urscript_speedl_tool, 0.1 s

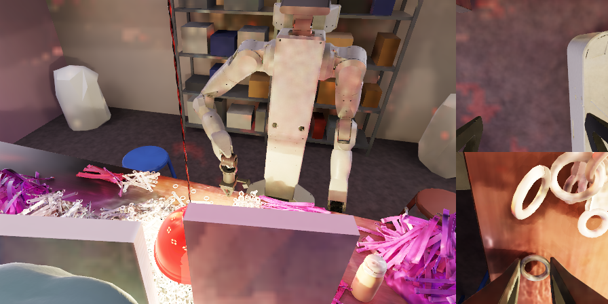R 6 968 1040, 1 100 -1, -32 -1 -95, 26. L 599 1306 1026, 3 98 -19, -92 10 38, 89. Base. Camera 986, 0 57 82, 100 0 0

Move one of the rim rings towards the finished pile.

speedl(in_tool([-0.005, -0.012, 0.007, 0.04, -0.03, -0.01]), a=5) # right
rq_move(141) # right
speedl(in_tool([0.000, 0.000, 0.000, 0.00, 0.00, 0.00]), a=5) # left
rq_move(2) # left
set_base([0.000, 0.000, 0.00])
